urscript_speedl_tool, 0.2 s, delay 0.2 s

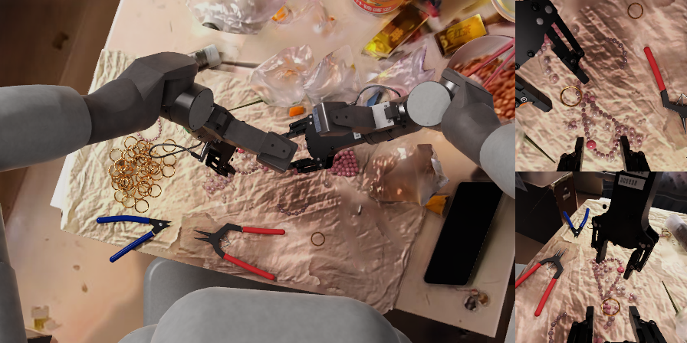R 52 1196 253, -82 55 -16, -17 3 99, 42. L -36 1208 247, 27 95 -14, -44 -1 -90, 44. Camera 1277, 0 98 18, 100 0 0

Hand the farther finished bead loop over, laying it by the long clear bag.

speedl(in_tool([0.001, 0.000, 0.028, 0.00, 0.00, 0.00]), a=5) # right
rq_move(101) # right
speedl(in_tool([0.000, 0.000, 0.000, 0.00, 0.00, 0.00]), a=5) # left
rq_move(107) # left
